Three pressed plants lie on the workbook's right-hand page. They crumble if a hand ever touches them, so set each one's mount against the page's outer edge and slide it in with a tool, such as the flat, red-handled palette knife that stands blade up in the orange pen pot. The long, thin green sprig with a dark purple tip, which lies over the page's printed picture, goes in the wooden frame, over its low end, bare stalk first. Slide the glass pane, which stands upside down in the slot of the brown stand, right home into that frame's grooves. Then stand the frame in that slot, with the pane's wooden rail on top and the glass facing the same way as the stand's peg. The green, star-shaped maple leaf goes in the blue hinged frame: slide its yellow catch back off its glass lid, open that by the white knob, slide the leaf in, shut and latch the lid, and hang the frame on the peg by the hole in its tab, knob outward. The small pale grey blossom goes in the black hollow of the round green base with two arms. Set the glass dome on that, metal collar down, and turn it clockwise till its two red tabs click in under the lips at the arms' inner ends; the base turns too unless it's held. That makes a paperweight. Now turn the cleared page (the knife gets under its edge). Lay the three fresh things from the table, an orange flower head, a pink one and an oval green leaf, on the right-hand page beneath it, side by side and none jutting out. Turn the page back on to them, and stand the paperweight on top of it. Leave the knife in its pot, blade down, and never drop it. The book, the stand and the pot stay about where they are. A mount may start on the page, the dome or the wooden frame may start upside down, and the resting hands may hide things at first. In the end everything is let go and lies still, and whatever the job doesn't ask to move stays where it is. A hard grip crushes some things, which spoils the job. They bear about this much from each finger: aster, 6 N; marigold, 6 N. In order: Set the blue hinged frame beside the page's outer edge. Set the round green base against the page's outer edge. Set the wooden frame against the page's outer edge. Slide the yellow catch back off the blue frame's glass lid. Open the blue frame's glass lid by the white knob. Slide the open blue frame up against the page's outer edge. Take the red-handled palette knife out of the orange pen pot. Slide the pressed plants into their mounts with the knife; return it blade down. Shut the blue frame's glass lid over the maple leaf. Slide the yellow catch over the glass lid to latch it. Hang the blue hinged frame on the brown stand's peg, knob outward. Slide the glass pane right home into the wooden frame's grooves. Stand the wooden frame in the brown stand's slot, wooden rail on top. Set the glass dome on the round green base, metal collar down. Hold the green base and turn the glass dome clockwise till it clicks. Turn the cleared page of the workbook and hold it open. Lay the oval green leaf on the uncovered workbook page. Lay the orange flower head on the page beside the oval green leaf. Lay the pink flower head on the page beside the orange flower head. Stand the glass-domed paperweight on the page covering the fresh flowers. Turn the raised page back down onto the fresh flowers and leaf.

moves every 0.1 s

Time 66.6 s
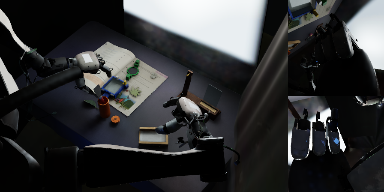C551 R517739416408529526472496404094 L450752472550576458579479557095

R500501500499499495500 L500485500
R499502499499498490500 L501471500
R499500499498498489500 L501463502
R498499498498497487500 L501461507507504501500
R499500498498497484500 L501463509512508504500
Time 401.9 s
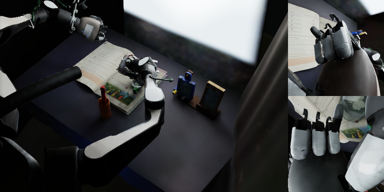C551 R492764484512599490565485425045 L445731530500592540593515467053

R494499503500497502490
R494499503500497502490
R494499501
R494497500
R494495500
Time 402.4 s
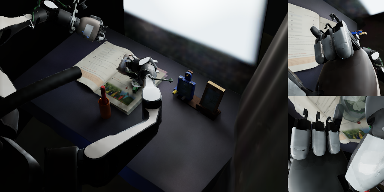C551 R492764486511599491565486425045 L445731530500592540593515467053

R495495500
R495495500
R495495500
R495496500
R497498500
R498499500
R498499500
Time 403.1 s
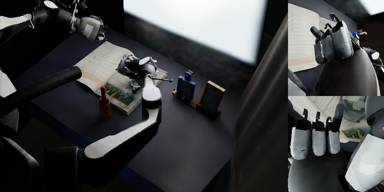C551 R491764485511599490567485427045 L445731530500592540593515467053

hold
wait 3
R501502501
R501505501
R499505500
R500506499
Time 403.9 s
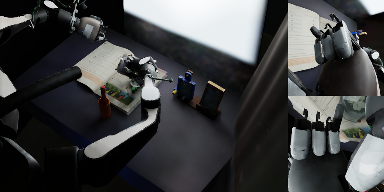C551 R491765486510599491567486427045 L445731530500592540593515467053

R500506499
R500506499
R500507499
R500507499
R500500500500500500490
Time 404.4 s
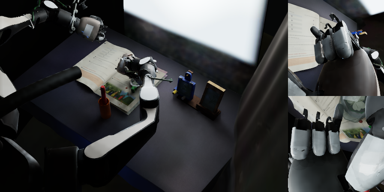C551 R490765486509599491567487427045 L445731530500592540593515467053

R500500500
hold
R502502500
R501502499500500500530
R501502499500500500530
R501501499500500500525
R501501500500500499514
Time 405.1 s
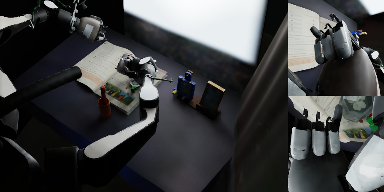C551 R490765487509599492567488427060 L445731530500592540593515467053

R501501500500500499509
R500501500500500500507
R500500500500500500505
R500500499500500500505
R500500500500500500505
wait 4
R500486500
R500472500
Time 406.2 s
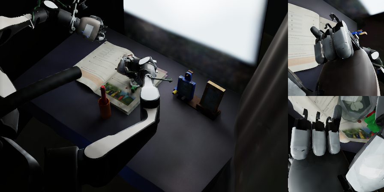C551 R490764485510599489567486427064 L445731530500592540593515467053

R506466490502500501500
R514465480504502502500
R523478469504503502500
R528489464504504502500
R528496462503504502500
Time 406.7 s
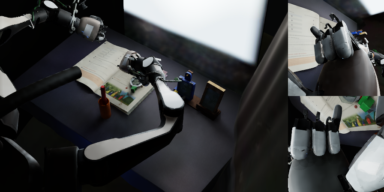C551 R494752478506600495565492425064 L445731530500592540593515467053

R527497461502504502500
R526497462502505502500
R525496463503505502500
R525497462502506503500
R525498461501507503500
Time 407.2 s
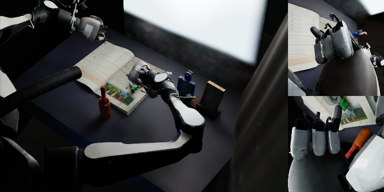C551 R503751460500600500560499420064 L445731530500592540593515467053

R525499462501507502500
R525500462501508502505
R524501462500509502505
R524502461500509502500
R523502461500509502506
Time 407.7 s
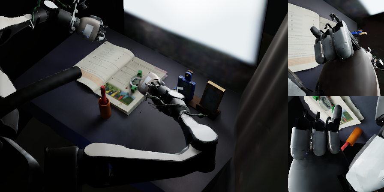C551 R513750444498600504550504414065 L445731530500592540593515467053

R522503460499509503506
R521503463499508503505
R515501475499505502500
R512500480499504501506
R510500482500504501506
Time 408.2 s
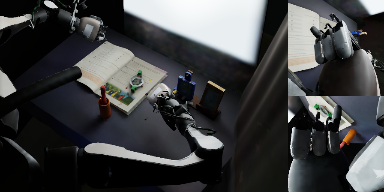C551 R520751432495600504541505409066 L445731530500592540593515467053

R507500483501504502505
R508501484500503501505
R507501487500503501500
R505499490
R504499491
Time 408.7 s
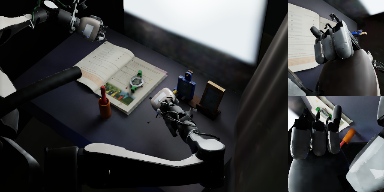C551 R523752426494600505537507407067 L445731530500592540593515467053

R504500492500502500500
R505500493
R503500493500501501500
R502499495
R501499498
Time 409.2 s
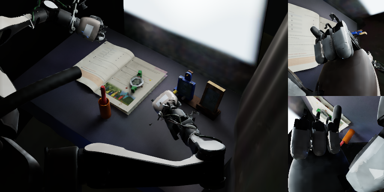C551 R525752423494600505535507407067 L445731530500592540593515467053

hold
hold
hold
hold
hold
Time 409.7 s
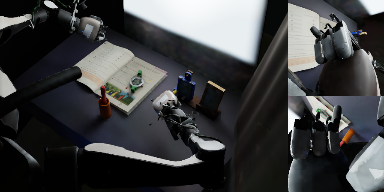C551 R525752423493600505535507407067 L445731530500592540593515467053

hold
hold
hold
hold
hold
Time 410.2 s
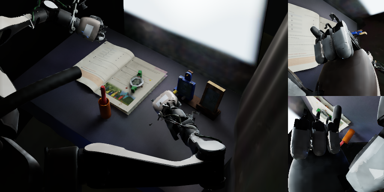C551 R525752423493600505535507407067 L445731530500592540593515467053

hold
hold
hold
hold
hold
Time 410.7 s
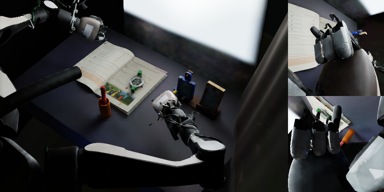C551 R525752423493600505535507407067 L445731530500592540593515467053

done
